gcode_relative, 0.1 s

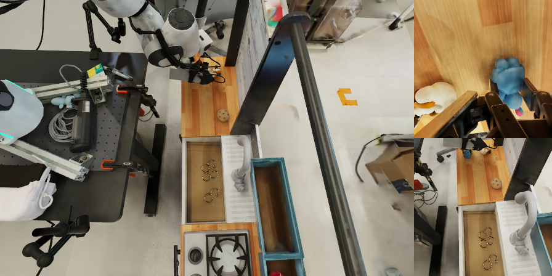R 488 337 132, 1 24 -97, -100 5 0, 34. Camera 592 -215 849, -3 33 -94, 100 8 0

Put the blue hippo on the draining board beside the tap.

G91 G1 X0.4 Y-1.4 Z5.8 A0.0 B0.0 C0.0 S0.0
